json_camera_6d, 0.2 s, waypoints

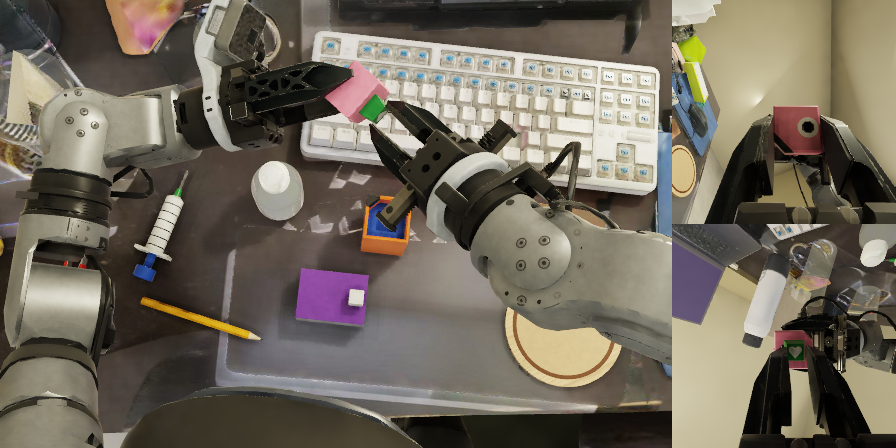R 38 -74 530, -49 -58 65, -66 74 16, 14. L 8 -105 544, 94 -17 -29, -31 -7 -95, 35. Camera 729, 0 -23 -97
{"right": {"position": [0.038, -0.074, 0.530], "rotation": [0.575, 0.351, 0.739, -0.658, 0.736, 0.161], "gripper": 0.014}, "left": {"position": [0.008, -0.105, 0.544], "rotation": [-0.144, -0.983, 0.114, -0.308, -0.065, -0.949], "gripper": 0.035}}

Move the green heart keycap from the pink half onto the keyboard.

{"right": {"position": [0.038, -0.074, 0.530], "rotation": [0.575, 0.351, 0.739, -0.658, 0.736, 0.161], "gripper": 0.000}, "left": {"position": [0.008, -0.105, 0.543], "rotation": [-0.144, -0.983, 0.112, -0.309, -0.063, -0.949], "gripper": 0.000}}
